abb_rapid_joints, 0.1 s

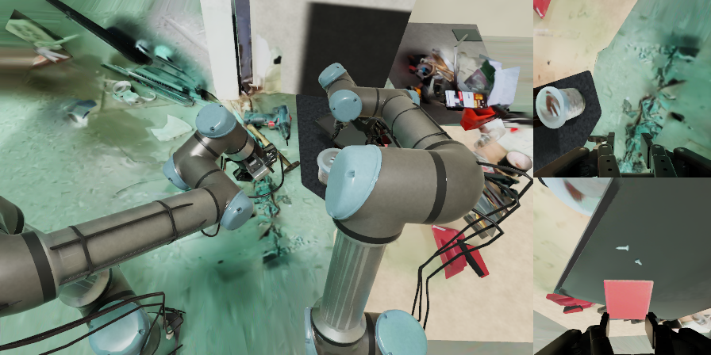R joints 87 -68 91 -96 -134 110, 556 -384 189, -24 -69 -69, 96 -29 -4, 46. L joints 42 -96 122 -141 -94 -81, 427 1 210, 23 -35 -91, -48 77 -42, 34. Camera -117 1 966, 57 -1 -82, 2 -100 2
T_ROB_R: MoveAbsJ [87.3,-68.2,90.8,-96.0,-133.9,109.8], vmax, fine, tool0;
T_ROB_R: g_MoveTo 45.8;
T_ROB_L: MoveAbsJ [42.0,-95.7,121.9,-140.8,-94.1,-80.7], vmax, fine, tool0;
T_ROB_L: g_MoveTo 34.3;

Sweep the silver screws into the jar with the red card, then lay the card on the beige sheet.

T_ROB_R: MoveAbsJ [87.3,-66.3,88.4,-92.1,-133.7,110.4], vmax, fine, tool0;
T_ROB_R: g_MoveTo 5.5;
T_ROB_L: g_MoveTo 34.6;
